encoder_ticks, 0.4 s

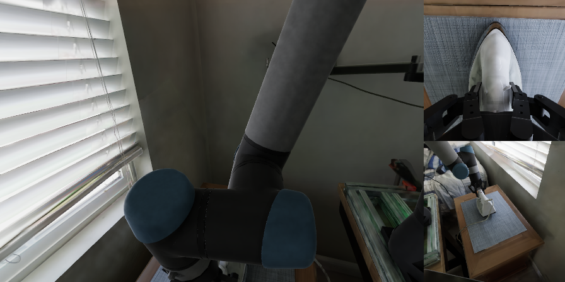R joints -173 -65 135 -158 -107 -83, 392 108 89, 0 -30 -95, 100 0 0, 36. Camera 269 344 500, 33 -87 -37, -94 -32 -8
77,1310,3589,247,830,1106,36

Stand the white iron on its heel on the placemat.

-20,1233,3624,262,944,1005,0
